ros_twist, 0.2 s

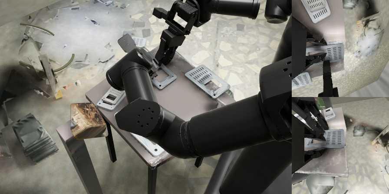R 455 -145 21, 16 38 -91, -35 -84 -42, 30. L 479 -67 22, 21 -53 -82, -49 -79 38, 31. Camera 108 599 873, 30 -52 -80, -87 -49 0

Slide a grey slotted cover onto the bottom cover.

right_twist: {linear: {x: 0.000, y: -0.001, z: 0.038}, angular: {x: 0.00, y: 0.00, z: 0.00}}
right_gripper: {position: 0.030}
left_twist: {linear: {x: -0.001, y: -0.002, z: 0.035}, angular: {x: 0.00, y: 0.00, z: 0.00}}
left_gripper: {position: 0.030}
